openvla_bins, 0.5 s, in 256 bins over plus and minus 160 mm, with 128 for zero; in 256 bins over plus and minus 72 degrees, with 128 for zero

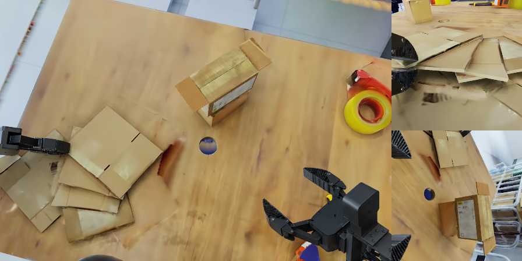R 175 111 698, -54 -42 73, 80 -52 29, 105. L -347 47 889, 81 16 57, -59 23 77, 13. Camera 906, 0 -28 -96

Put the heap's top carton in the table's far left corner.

128 128 128 128 128 128 255 130 117 92 129 151 115 0
